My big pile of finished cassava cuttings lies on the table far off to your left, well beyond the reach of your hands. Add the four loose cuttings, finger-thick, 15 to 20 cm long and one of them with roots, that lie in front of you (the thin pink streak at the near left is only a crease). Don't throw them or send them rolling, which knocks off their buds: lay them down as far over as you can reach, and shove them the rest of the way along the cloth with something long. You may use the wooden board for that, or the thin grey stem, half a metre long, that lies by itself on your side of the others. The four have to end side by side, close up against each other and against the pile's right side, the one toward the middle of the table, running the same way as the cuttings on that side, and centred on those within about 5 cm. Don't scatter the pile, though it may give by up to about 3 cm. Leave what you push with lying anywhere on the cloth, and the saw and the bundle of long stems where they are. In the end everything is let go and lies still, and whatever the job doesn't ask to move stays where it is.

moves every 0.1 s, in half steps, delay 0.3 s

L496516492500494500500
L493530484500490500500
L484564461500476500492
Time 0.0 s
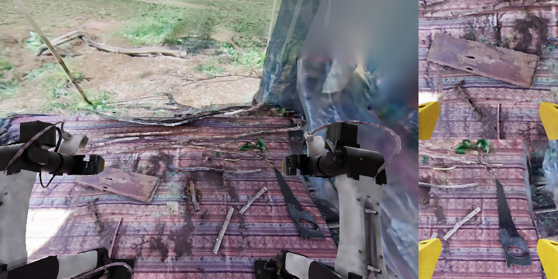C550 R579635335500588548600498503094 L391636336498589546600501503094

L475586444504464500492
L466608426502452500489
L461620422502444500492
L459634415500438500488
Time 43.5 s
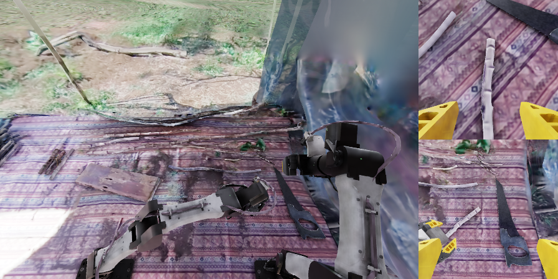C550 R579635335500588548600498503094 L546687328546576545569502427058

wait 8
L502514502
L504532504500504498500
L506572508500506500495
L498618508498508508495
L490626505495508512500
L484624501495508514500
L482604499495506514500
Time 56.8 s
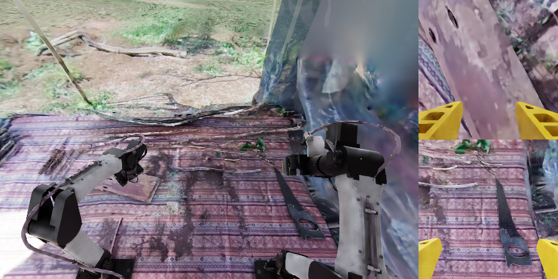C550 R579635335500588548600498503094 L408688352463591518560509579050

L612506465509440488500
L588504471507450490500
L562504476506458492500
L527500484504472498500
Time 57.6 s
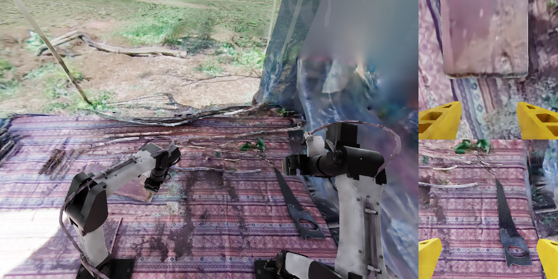C550 R579635335500588548600498503094 L437689345469595505524502597052

L495498490500498506500
L494498492500500506500
L494498496
L494500500
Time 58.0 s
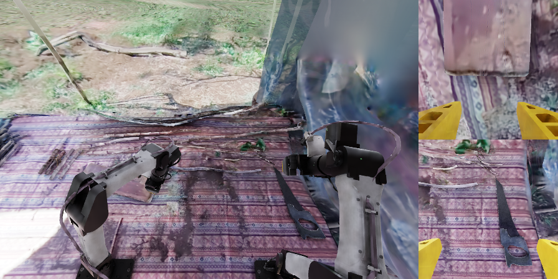C550 R579635335500588548600498503094 L438689345469595505521502598052

L494500500
L494500500
L496500498
hold
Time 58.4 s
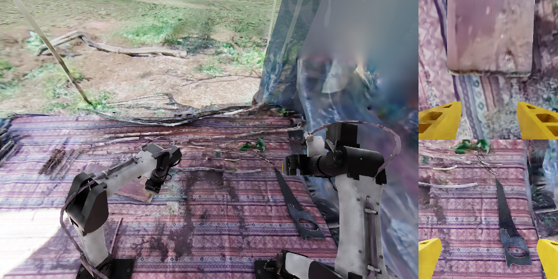C550 R579635335500588548600498503094 L438689344468594505521502598052

hold
hold
hold
hold
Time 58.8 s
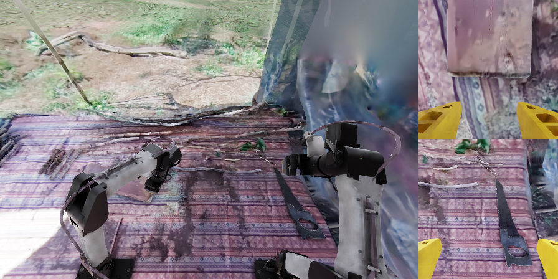C550 R579635335500588548600498503094 L437689344467594505521502598052

hold
L496516498
L494532500
L494558502
L492576506500502500500
L490574501
L488562499
L492546502
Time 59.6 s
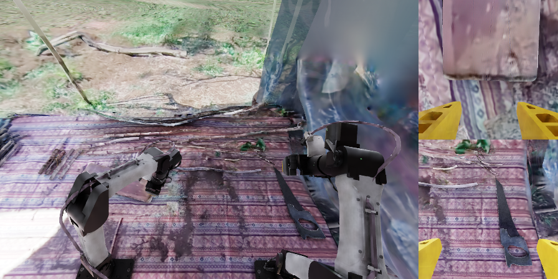C550 R579635335500588548600498503094 L437695344467594506521501598052

L494536504
L494526504
L494518504
L496510506
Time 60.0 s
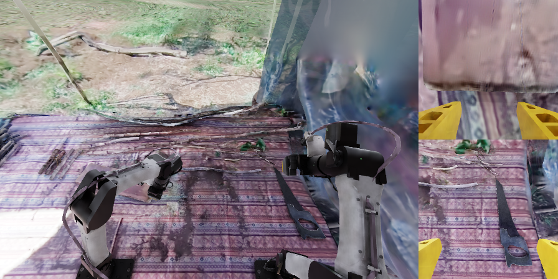C550 R579635335500588548600498503094 L437704343467594505521502598052

L496508506
L496508504
L496510506
L496508504
L496506502
L496502502
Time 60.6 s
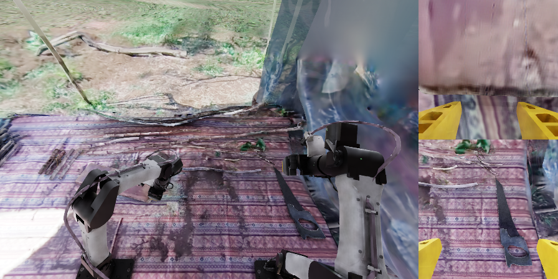C550 R579635335500588548600498503094 L437706343466594505522502598052

hold
hold
hold
hold
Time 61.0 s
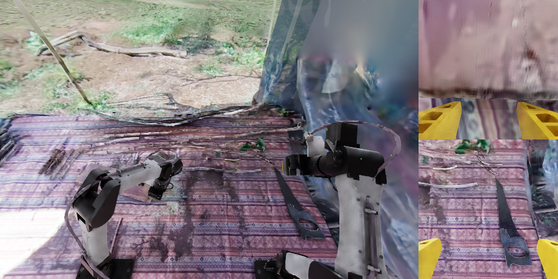C550 R579635335500588548600498503094 L436706344466594505522503597052

hold
L496500502
L494500504
L484498507
L475494511
L459492512500502500500
L443488511
L429482514502504502500
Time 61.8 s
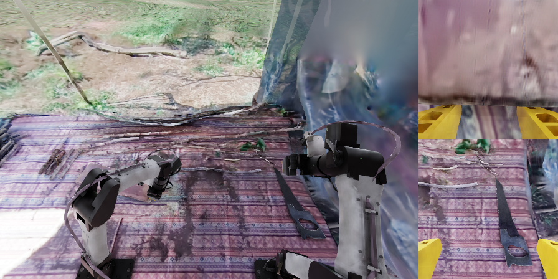C550 R579635335500588548600498503094 L435707345467594505522503598052

L423476517506504502500
L423474521506504502500
L423474521506504504500
L423476521506504504500
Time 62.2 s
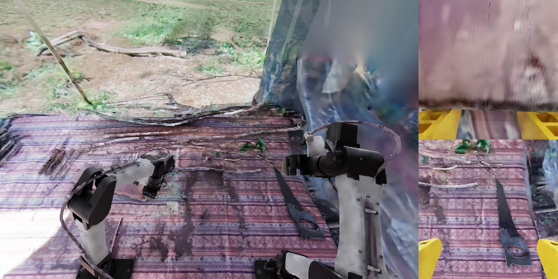C550 R579635335500588548600498503094 L428709346468595503522505597052

L424474524508506504500
L422472525508506504500
L422474525508504506500
L422474525508504506500
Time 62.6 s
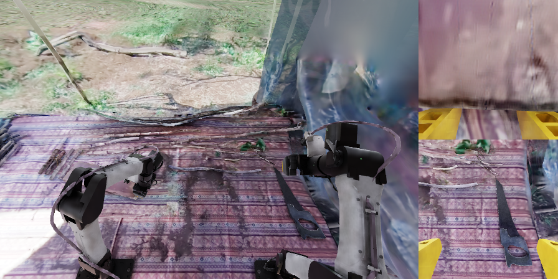C550 R579635335500588548600498503094 L417709348469595502522505597052

L422476525506504506500
L422478527506504506500
L422480529508502506500
L422484531508502506500
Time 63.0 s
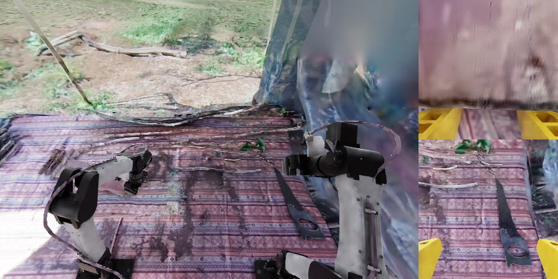C550 R579635335500588548600498503094 L406709351469595502523505597052

L422488531506500506500
L422492533504500508500
L422494537504500508500
L418496539504498508500
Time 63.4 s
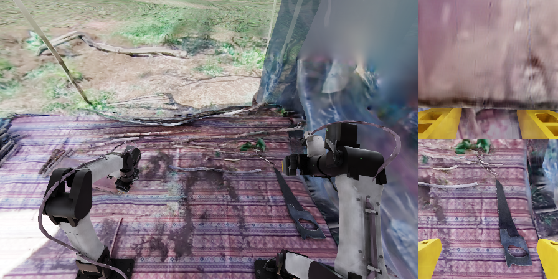C550 R579635335500588548600498503094 L396709354470595503522504597052

L414498537504496508500
L414498537502496508500
L412498535499496510500
L414498533499494510500
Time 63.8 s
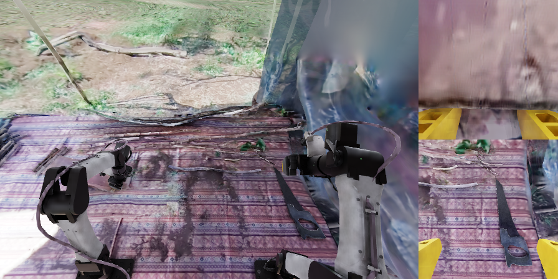C550 R579635335500588548600498503094 L386709358471596504522502598052

L412498531500494508500
L412498531500494508500
L410498529500492508500
L410498529500492508500
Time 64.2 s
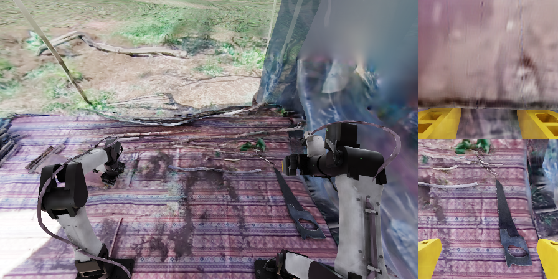C550 R579635335500588548600498503094 L376710363471596504520502598052

L410498527500490508500
L410498527500490508500
L408498525500490508500
L408496525500488508500
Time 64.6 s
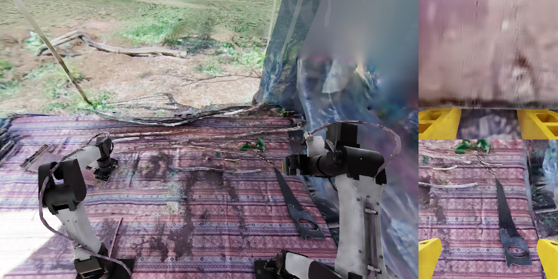C550 R579635335500588548600498503094 L366710368471596504518502598052

L409496523500488508500
L412496523500488508500
L415496521499488510500
L423496517501490510500
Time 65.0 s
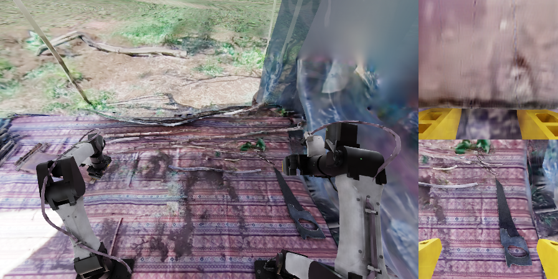C550 R579635335500588548600498503094 L355710372471596502515502599052

L429496514502490508500
L433496510500490508500
L435494510500490508500
L435496510502490508500
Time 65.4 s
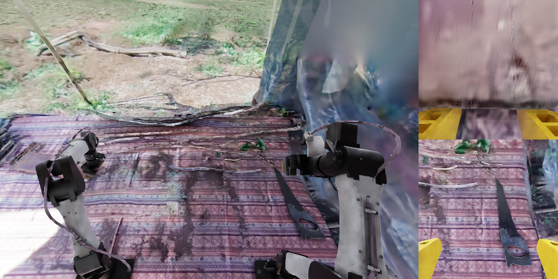C550 R579635335500588548600498503094 L346711376471596501511502599052

L433496508502490508500
L435496508502490508500
L436494506500490508500
L444494505500490508500
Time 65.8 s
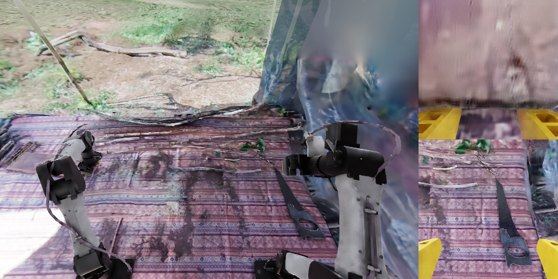C550 R579635335500588548600498503094 L341711378471596500509503600052

L448494503502490508500
L456494499502492508500
L460494496502492508500
L464494496502492508500
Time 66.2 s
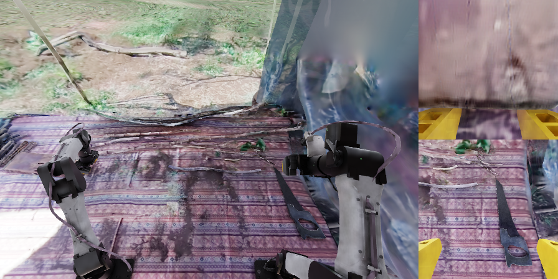C550 R579635335500588548600498503094 L336711380471596499508503600052

L464494496502492508500
L464494494502492508500
L464494496502492508500
L468494494502494508500
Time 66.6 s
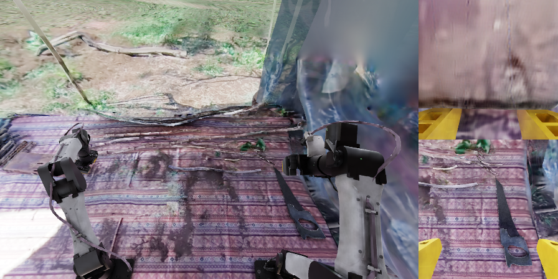C550 R579635335500588548600498503094 L335711380471596499507503600052

L470494494502494508500
L470494494502494508500
L466492494502494508500
L462490494502494508500
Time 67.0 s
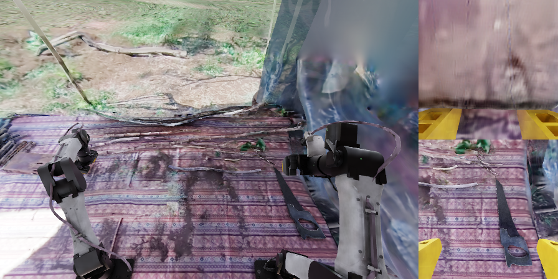C550 R579635335500588548600498503094 L335711380471596499507503600052

L460488496502494508500
L456486495502494508500
L456486495502494508500
L456486495501494510500
L456486495503494512500
L456486495503494512500
L456486493503494512500
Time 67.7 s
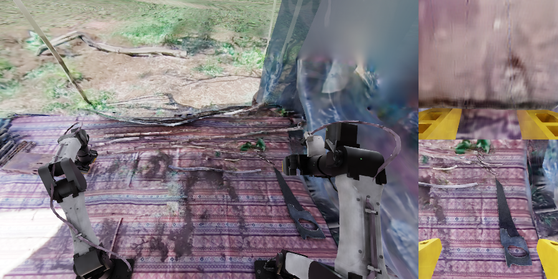C550 R579635335500588548600498503094 L335711380472596499507504600052

L456488493503494512500
L456486493501494512500
L456488493501494512500
L468474496501494510500
L478462497502496508500
L498434498503498510506
L516406501503502512506
L514368505510506535514
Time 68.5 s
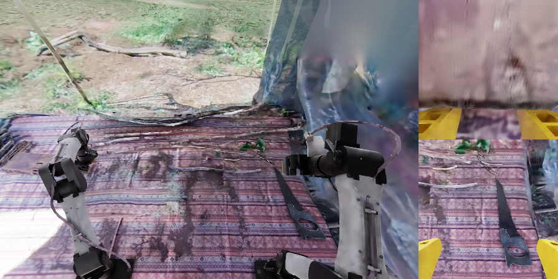C550 R579635335500588548600498503094 L335711380473596498507504600052

L511330519519510555511
L509296521524512576517
L511288513521514585512
L518310501515514583516
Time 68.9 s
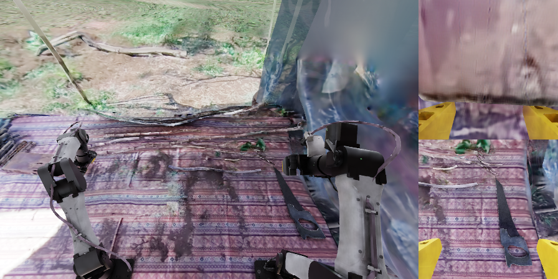C550 R579635335500588548600498503094 L334706378466594495507508599066

L521336491505514578511
L519376485498512560509
L521404485493510544500
L523434489494508526500
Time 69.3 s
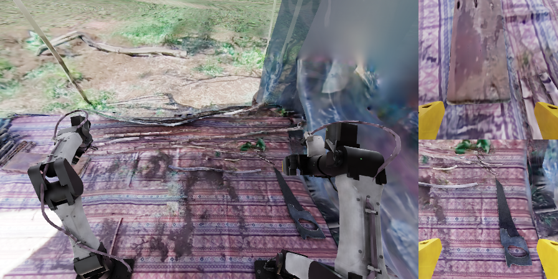C550 R579635335500588548600498503094 L332679382430570510511497599087

L528452496497510514500
L532460500500510506500
L536460502502510502500
L536460506506510500500
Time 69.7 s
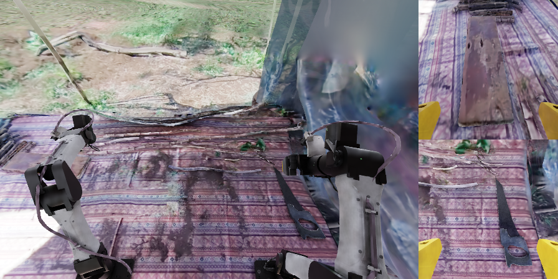C550 R579635335500588548600498503094 L330669380416553510513502599093

L536460506506510498500
L530466506506510498500
L518480503504506498500
L508498502
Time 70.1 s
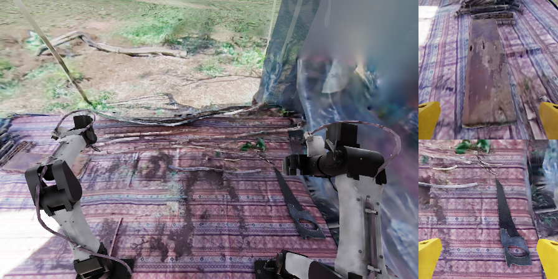C550 R579635335500588548600498503094 L331668380415551510514504599093

L504512504
L504512504
L504512502
L502510502
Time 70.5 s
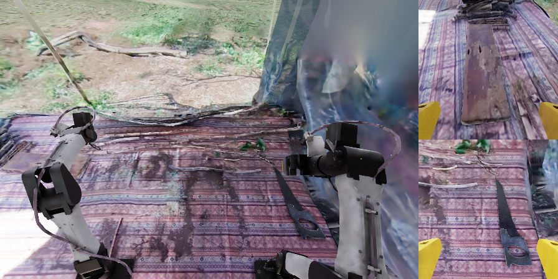C550 R579635335500588548600498503094 L334663380414550513516501599093

L502508502
L500506500
L500506500
L498506500
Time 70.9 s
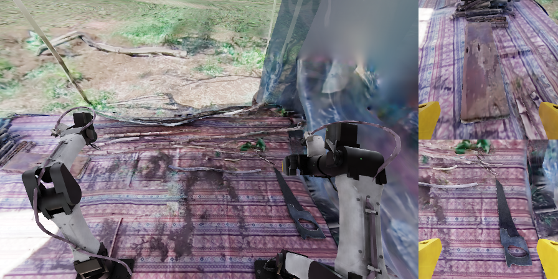C550 R579635335500588548600498503094 L334663381415551514517501599093

L500506500
L500506500
L498504500
L498504502
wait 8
L500496500
L500496500
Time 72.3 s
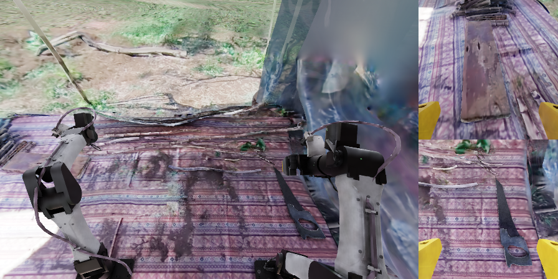C550 R579635335500588548600498503094 L334665381415552514517502599093

L500496500
L500496500
L500496500
hold
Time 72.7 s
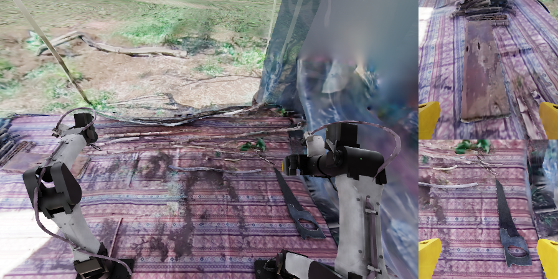C550 R579635335500588548600498503094 L334665381415552514517502599093

done
